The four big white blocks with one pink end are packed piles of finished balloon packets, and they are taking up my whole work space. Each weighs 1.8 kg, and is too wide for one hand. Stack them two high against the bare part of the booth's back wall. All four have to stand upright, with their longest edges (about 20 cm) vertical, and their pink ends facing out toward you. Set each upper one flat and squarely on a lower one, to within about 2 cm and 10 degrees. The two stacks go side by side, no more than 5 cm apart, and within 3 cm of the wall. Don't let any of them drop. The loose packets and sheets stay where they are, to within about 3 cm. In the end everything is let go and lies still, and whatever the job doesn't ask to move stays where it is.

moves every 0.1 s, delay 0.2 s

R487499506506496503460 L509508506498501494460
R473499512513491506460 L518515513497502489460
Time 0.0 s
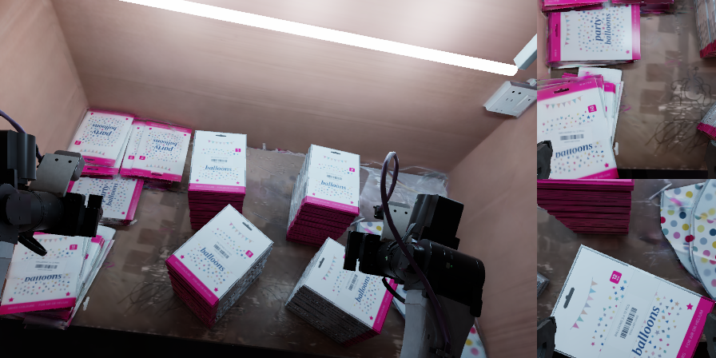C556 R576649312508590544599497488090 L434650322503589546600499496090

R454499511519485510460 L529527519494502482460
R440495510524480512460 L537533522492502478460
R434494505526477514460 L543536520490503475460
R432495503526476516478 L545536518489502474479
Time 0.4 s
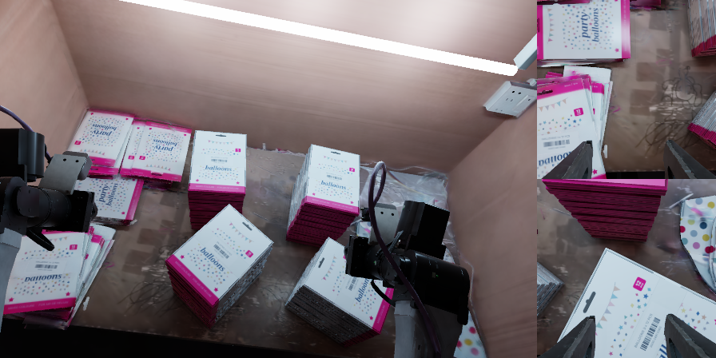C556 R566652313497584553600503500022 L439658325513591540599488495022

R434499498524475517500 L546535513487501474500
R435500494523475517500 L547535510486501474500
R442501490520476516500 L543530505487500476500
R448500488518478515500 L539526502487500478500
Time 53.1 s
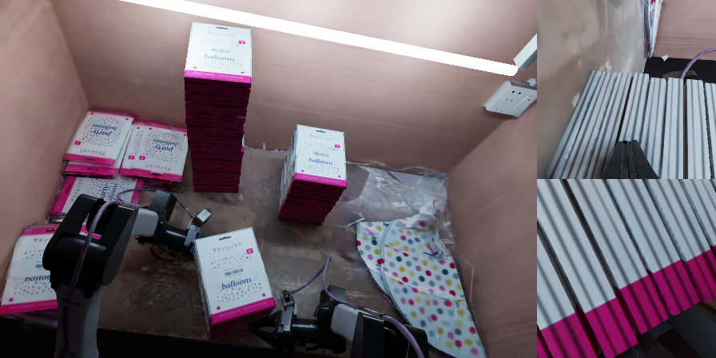C556 R521709286406533508529590468000 L502712328596521482522402503000

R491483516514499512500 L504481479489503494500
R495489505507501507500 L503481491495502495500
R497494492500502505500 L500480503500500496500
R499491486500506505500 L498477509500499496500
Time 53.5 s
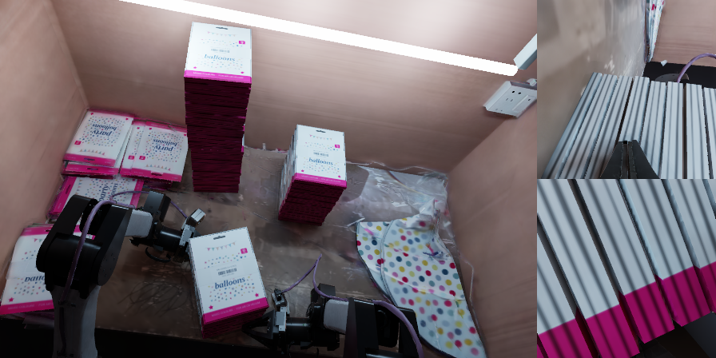C556 R519709285404529505526592470000 L500712328596521485522403505000

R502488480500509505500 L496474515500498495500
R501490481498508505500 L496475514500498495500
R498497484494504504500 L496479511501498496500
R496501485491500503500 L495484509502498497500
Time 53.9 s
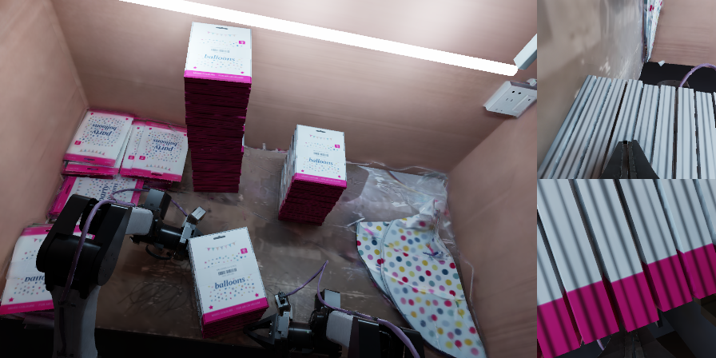C556 R520705284405526515522595477000 L500709329597520484521402506000

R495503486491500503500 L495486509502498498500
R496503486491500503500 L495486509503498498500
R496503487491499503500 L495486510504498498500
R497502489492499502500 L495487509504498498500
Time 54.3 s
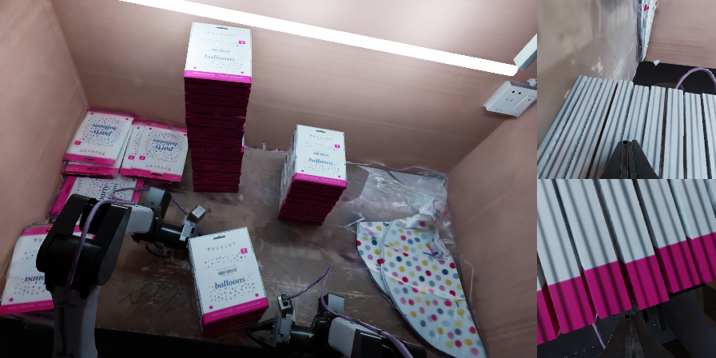C556 R520705283404525515521595476000 L500708329597519483520402508000

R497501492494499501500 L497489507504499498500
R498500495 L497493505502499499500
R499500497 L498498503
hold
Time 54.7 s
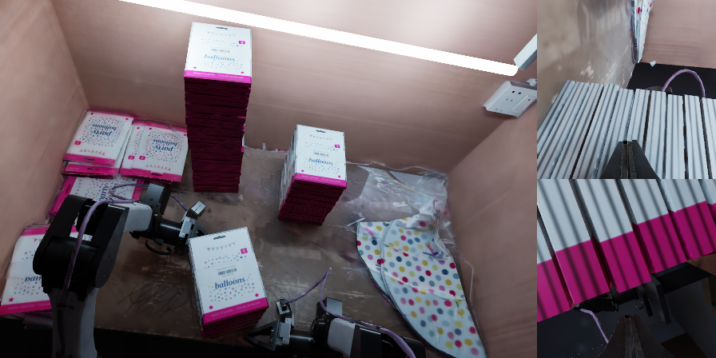C556 R519706281404524514519593470000 L500705331597517485518402505000

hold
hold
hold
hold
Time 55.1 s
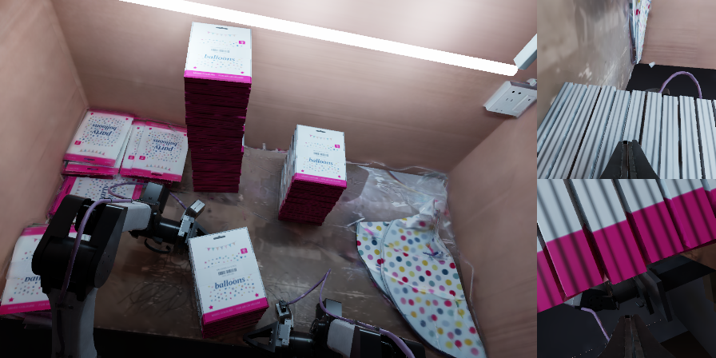C556 R519706280404524513519593469000 L500705331597517485518402505000

R506510497497499492500 L501499510512500502500
R512520493493497485500 L502498520524500505500
R519526490489495480500 L505497528533501507500
R523529488486493478500 L506499532539501509500
R531525501490494478500 L510498531541502510500
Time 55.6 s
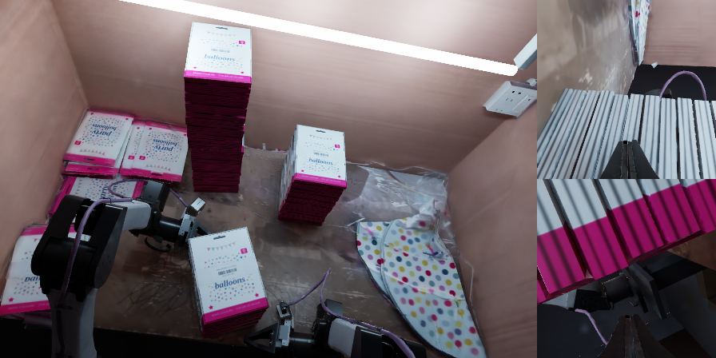C556 R522708280406533511527590465000 L500704335597520487520402492000

R537520514495494478500 L513498529541503511500
R541512532501497481500 L516499525539504512500
R541508540504500484500 L518499522536504511500
R543503548507503488500 L519499519534504511500
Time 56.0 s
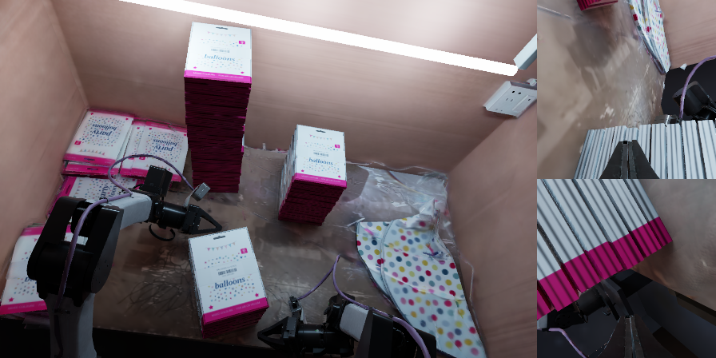C556 R532713286415551508545581463000 L502702343595532493526413458000

R546500556509505490500 L519499520533503511500
R550496564512506491500 L521496522533502510500
R552495567514507491500 L522492523533502510500
R554495567514507491500 L523491524532501509500
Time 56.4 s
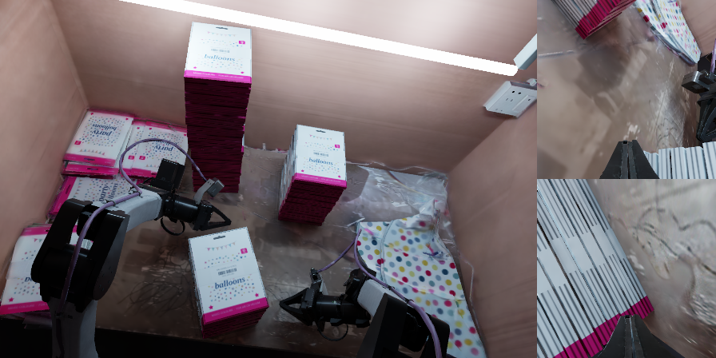C556 R546711306421558520551580470000 L508702347591541498530431434000

R556497568514508491500 L524490525530500509500
R556496566514508492500 L523489524528499508500
R555494563515508493500 L523488524525498507500
R547495552513507494500 L520488522521498506500
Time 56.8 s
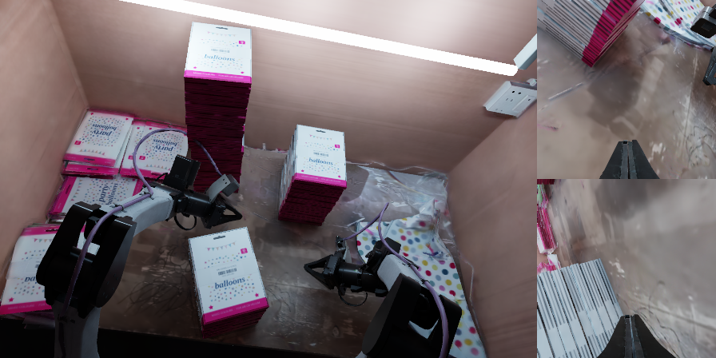C556 R562708328428560535556580479000 L514700351588548505531451419000

R539496542511506496500 L517488519517498504500
R524500526507504498500 L511491516513497503500
R514502515504503500500 L507496512509497502500
R508503508 L504497511507497502500
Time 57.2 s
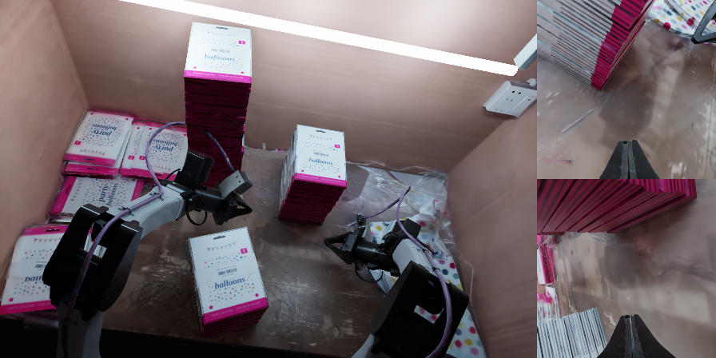C556 R574705342434559546560579484000 L519698354586551510532463413000

R507503507 L504497510507498501500
R507504506 L505496509507498501500
R508504506 L505496509506498501500
R507504505 L504496508505498500500
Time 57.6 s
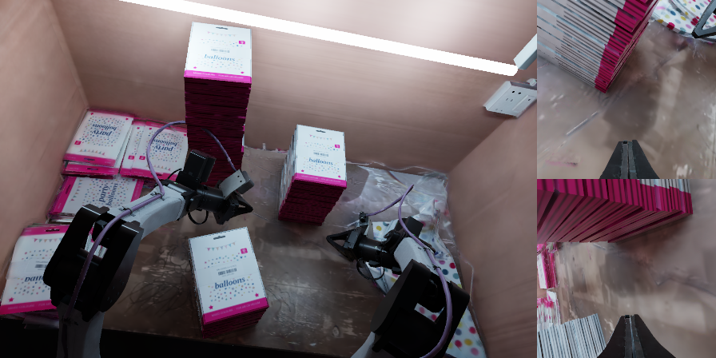C556 R574705343433559546559579484000 L519698355585551512533465412000

R505501504 L503497506504499500500
R502500503 L501499504
R501499502
hold
